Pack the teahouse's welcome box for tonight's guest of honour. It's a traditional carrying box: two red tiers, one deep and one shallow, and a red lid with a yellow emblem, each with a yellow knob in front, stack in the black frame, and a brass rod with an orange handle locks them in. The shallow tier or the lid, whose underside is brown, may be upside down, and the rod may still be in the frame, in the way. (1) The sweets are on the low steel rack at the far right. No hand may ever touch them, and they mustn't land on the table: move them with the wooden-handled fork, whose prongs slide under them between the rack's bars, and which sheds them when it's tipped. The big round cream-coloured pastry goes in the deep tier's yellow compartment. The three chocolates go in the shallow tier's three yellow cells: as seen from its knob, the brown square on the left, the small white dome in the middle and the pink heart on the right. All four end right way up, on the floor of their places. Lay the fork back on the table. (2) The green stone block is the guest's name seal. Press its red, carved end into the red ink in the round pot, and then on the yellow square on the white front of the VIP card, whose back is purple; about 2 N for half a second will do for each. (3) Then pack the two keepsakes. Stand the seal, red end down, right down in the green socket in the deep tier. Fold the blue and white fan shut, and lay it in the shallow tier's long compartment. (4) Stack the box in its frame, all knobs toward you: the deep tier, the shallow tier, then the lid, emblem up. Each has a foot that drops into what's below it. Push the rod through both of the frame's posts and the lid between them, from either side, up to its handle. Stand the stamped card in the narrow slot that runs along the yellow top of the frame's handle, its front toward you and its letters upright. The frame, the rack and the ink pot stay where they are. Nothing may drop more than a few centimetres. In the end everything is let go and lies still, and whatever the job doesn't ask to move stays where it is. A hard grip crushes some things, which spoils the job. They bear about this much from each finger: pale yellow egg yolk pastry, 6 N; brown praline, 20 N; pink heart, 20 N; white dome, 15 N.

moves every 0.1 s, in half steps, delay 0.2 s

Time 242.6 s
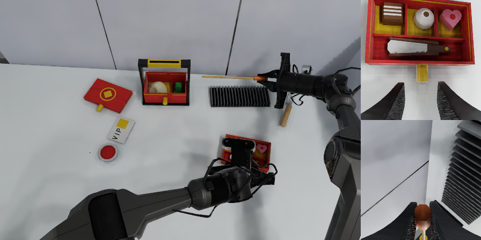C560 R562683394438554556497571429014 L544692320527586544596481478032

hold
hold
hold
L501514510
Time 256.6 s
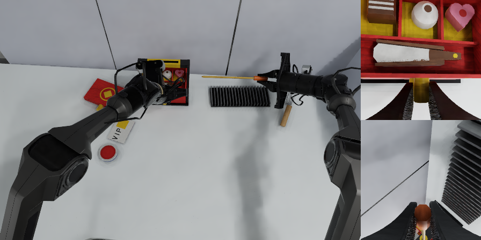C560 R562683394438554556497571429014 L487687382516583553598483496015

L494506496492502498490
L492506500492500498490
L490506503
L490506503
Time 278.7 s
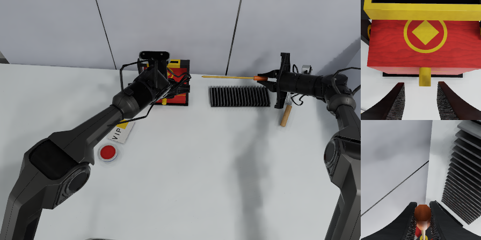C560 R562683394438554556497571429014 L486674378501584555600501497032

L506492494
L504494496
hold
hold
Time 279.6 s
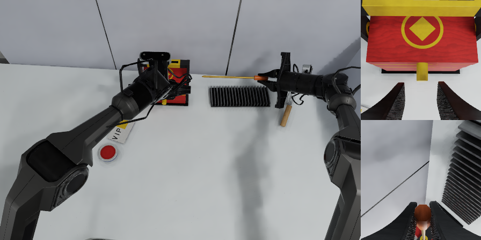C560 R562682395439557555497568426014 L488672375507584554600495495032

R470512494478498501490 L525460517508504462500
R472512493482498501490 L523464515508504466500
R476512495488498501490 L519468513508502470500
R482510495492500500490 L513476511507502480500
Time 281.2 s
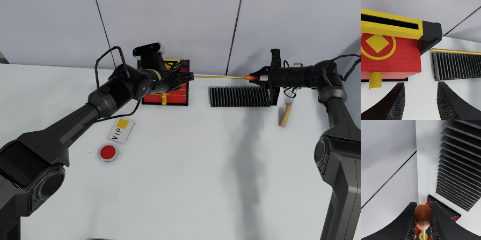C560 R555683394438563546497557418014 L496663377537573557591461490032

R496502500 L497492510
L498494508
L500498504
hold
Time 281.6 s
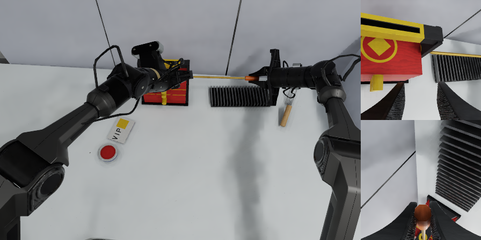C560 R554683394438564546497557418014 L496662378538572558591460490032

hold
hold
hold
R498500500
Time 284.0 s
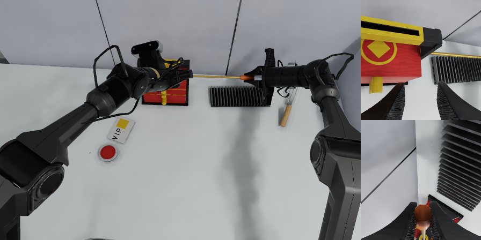C560 R551683394439564547497557418014 L496662378538572559591460490032

R490500501
R494500500
hold
hold
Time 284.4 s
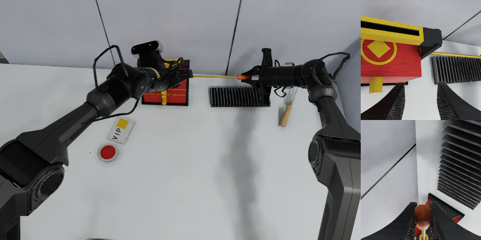C560 R549683394439564546497557418014 L496662378538572559591460490032

hold
R490498501
R480498501
R468498500
R460498500
R456500500
R454500502
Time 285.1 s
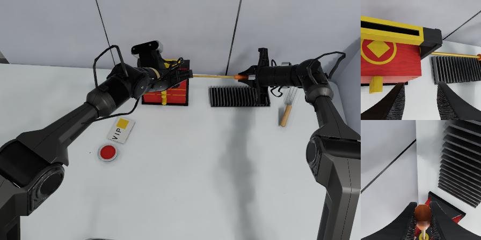C560 R544683394439564546497557418014 L496662378538572559591460490032

R454500502
R454500502
R454500502
R456502502
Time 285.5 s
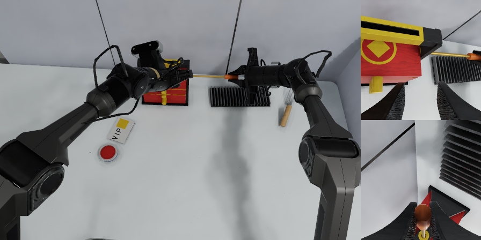C560 R536683395439564546497557418014 L496662378538572559591460490032

R456502502500500502490
R456502502
R454502502
R450502503
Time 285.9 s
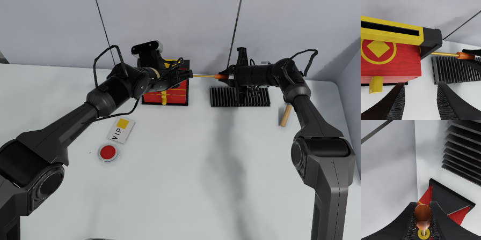C560 R529683395439564547498557418014 L496662378538572559591460490032

R448502503
R450502505
R456502504
R460500504
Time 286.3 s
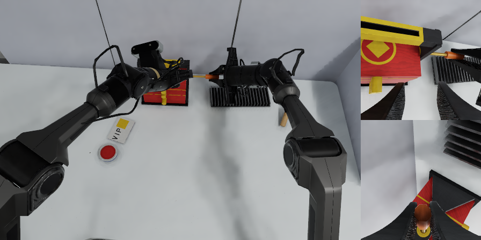C560 R522683395439564546497557418014 L496662378538572559591460490032

R474500505
R478502505
R480502505
R484500505
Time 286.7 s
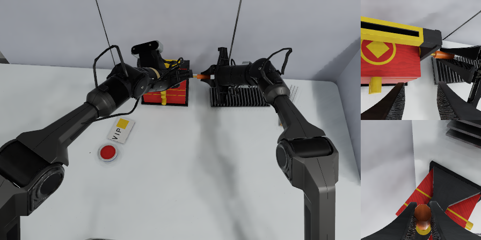C560 R516683395439564546497557418014 L496662378538572559591460490032

R482500505
R482502505
R484502505
R484500505
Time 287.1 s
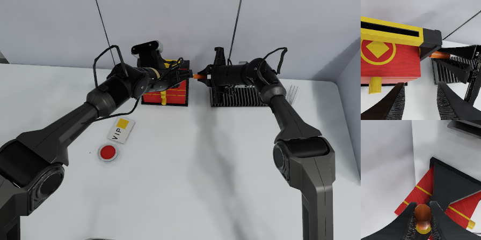C560 R514683395439565546497556417014 L496662378538572559591460490032

R482500505
R482500503
R484500503
R490500505
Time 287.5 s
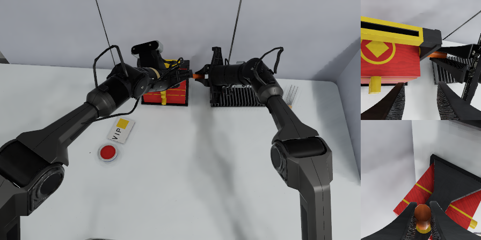C560 R512683395439565546497556417014 L496662378538572559591460490032

R494502504
R496502502
R496502502
R496502502
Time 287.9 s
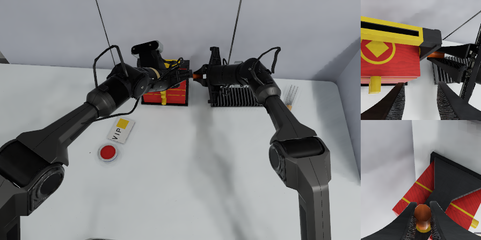C560 R511683395439564546497557418014 L496662378538572559591460490032

R496500502
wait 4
R500500500502500500521 L490508497494492500508
R500500500502500500521 L478518493488484499508
R512492495502502500515 L463530488482474499516
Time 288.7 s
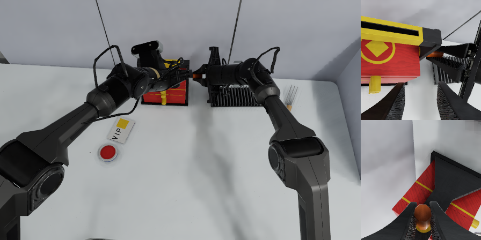C560 R511683396439564547497557418026 L495662378537572559591459492037

R523484487 L453536484476470501512
R531474482 L445536481474466501518
R535468480 L443536481472464501514
R533474484 L441540479472462501520
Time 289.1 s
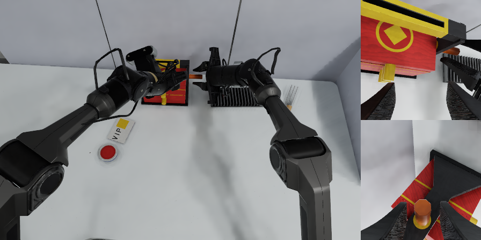C560 R511681394439564547498558418033 L490668376530578555591459509057

R527482487 L441540479470462502514
R520492491 L441544477470462502518
R514498495 L441544475470462502512
R512500497 L441548475468462502513
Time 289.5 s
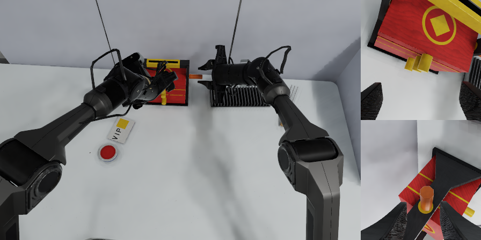C560 R515677392439564548497558419033 L482673373520585548586461534083

R510500497 L441550475468462502509
R510500497 L441552475468462502507
R510500497 L443550475468460502500
R508500498 L444550473466460502500
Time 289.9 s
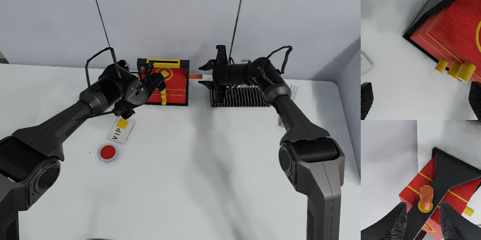C560 R515677392439564548497558419033 L472679370511592538576468557098

R506498498 L446548473466462502500
L446546473468462500500
L449542475470462500500
L463530480478474501500
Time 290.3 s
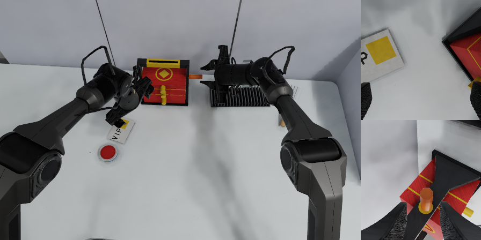C560 R517677392440564548497558419033 L462688366503597522559480578099

L469526482480476501500
L471524482480478501500
L471524482480478501500
L479518483484484501500
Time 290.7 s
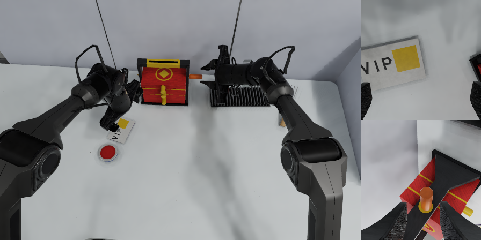C560 R516677392439564548497558418033 L458691364502599515549487586099

L479516487486486501500
L483514487488488501500
L483514487488488501500
L483514487488488501500
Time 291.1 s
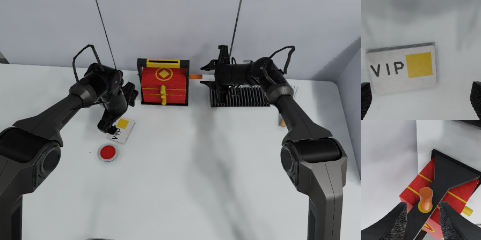C560 R516677392439564548497558418033 L454694363501600508541492591099

L485512489488490501500
L487510489488492501500
L487510487488490501500
L489508489490492503500
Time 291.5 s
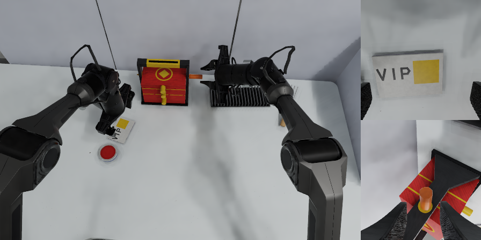C560 R516677392439564548497558418033 L453696362501600505537495593099

L493506490492496502500
L496504492494498502500
L496504492
L496504492
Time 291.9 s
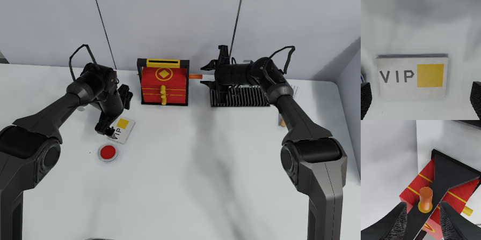C560 R516677392439564548497558418033 L452696362501600503535497594099

L496504492
L496502494
L498500496
hold
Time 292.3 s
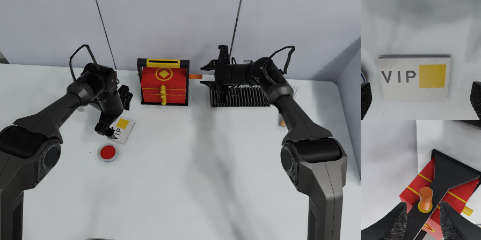C560 R516677392439564548497558418033 L452697361500600501535499594099

hold
hold
R499484486506494496500 L500514498
R499466474512488493500 L500528496
R498448462519480489500 L498538496
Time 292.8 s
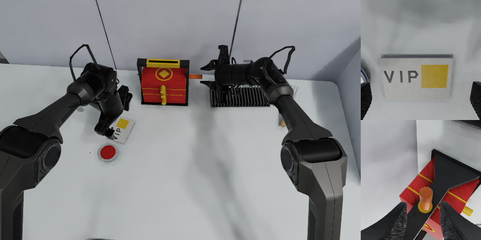C560 R516676390439564547499559419033 L451697361500600500534500594099

R498436456523478487500 L500544496
R499432450525476485500 L500536500
R499430448525474485500 L500528500
R498450460519480489500 L500518502
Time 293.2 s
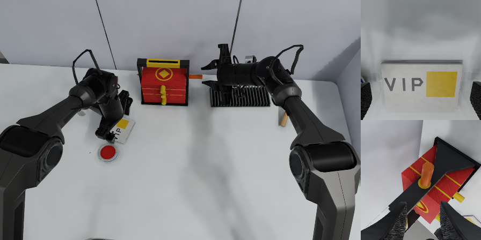C560 R517667384438562548511567426033 L451702360500600499534501594099

R498450460519480487500 L500514502
R500448454519480487500 L500512500
R500462466515484489500 L500510500
R500466470513484489500 L500508500
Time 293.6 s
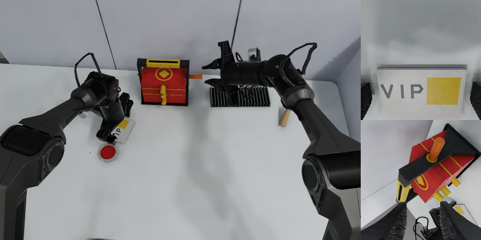C560 R517657377436561547523574437033 L451704360500600500534500594099

R501468472513486489500 L500506500
R501474474511488489500 L500506500
R503480480510490491500 L500506500
R501492488506494494500 L500506500500500500460
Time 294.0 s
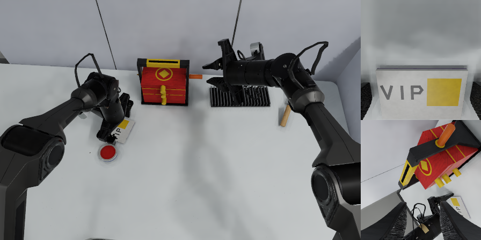C560 R517650372435559547531578445033 L451705360500600500534500594099

R500502494502496494500 L500504500500500500460
R502506498 L500504502500500500460
R500506500 L500504502500500500460
L500504502500500500460
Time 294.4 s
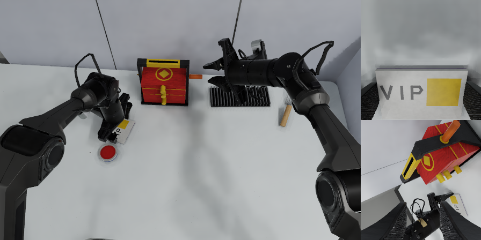C560 R517648371435560547534578447033 L451705360500600500534500594083

L500504502500500500460
L500504502
hold
L500492502
